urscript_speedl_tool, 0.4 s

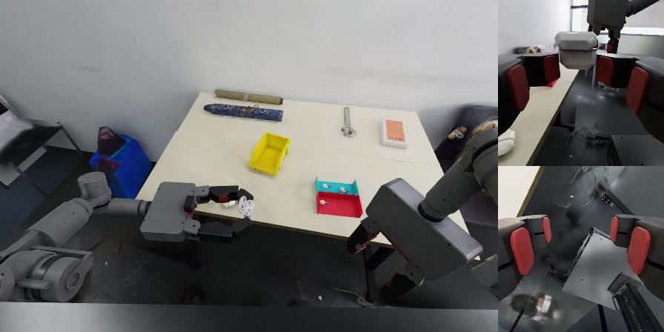R 323 665 231, 0 100 0, 43 0 -90, 106. L -5 595 356, 100 0 -8, -8 -1 -100, 36. Base. Camera 1495, -1 74 67, 100 1 0

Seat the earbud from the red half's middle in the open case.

speedl(in_tool([0.007, 0.014, 0.019, -0.02, 0.00, 0.14]), a=5) # right
rq_move(0) # right
speedl(in_tool([0.000, 0.000, 0.000, 0.00, 0.00, 0.00]), a=5) # left
rq_move(191) # left
set_base([-0.001, 0.000, 0.000])
